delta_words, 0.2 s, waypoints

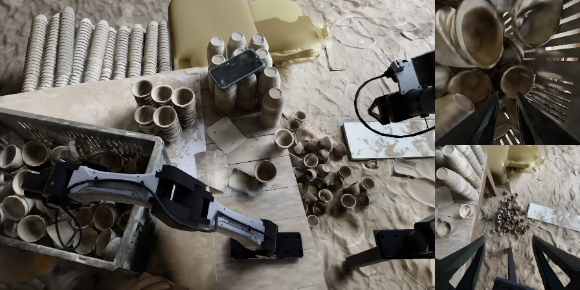R 417 675 444, -16 87 47, 95 -1 32, 77. L -324 797 315, 2 80 60, 31 -58 76, 30. Camera 914, -2 89 45, 100 2 0

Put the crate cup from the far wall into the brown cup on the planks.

R open 1 L left 3 down 15 away 2 tipnear 2 tipleft 1 close 1
